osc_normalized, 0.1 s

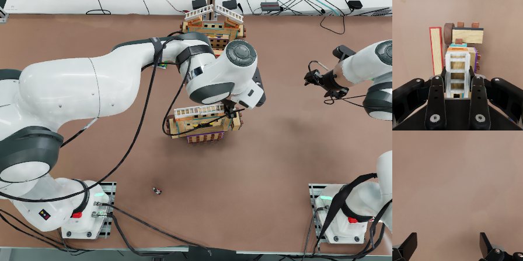R 419 -410 201, 25 5 -97, -49 -86 -17, 88. L 310 -42 262, 8 -2 -100, -98 -18 -8, 32. Camera -49 58 1044, 33 1 -95, 1 -100 -1

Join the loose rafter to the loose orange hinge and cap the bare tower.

[0.000, 0.000, 0.000, 0.000, 0.000, 0.000, -1.00, 0.003, -0.004, -0.005, 0.000, 0.000, 0.000, 1.00]
